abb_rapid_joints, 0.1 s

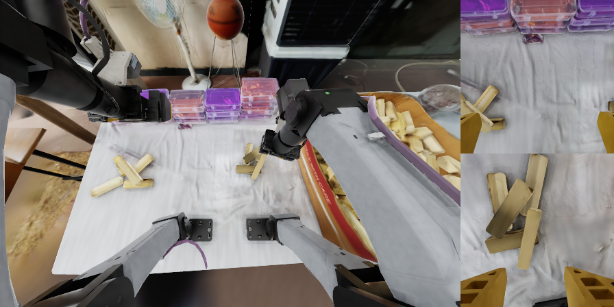R joints 4 76 66 -73 0 20, 239 -144 159, 14 1 -99, -28 -96 -5, 45. L joints 14 76 93 -80 6 11, 277 209 309, 48 1 -88, 1 -100 0, 93. Camera 54 1 554, 42 -1 -91, -1 -100 0
T_ROB_R: MoveAbsJ [4.5,75.8,66.3,-72.6,0.3,20.4], vmax, fine, tool0;
T_ROB_R: g_MoveTo 44.5;
T_ROB_L: MoveAbsJ [13.7,75.6,93.1,-79.6,6.1,11.3], vmax, fine, tool0;
T_ROB_L: g_MoveTo 93.0;

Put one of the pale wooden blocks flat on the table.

T_ROB_R: MoveAbsJ [8.3,80.6,59.2,-66.8,0.3,35.0], vmax, fine, tool0;
T_ROB_R: g_MoveTo 44.0;
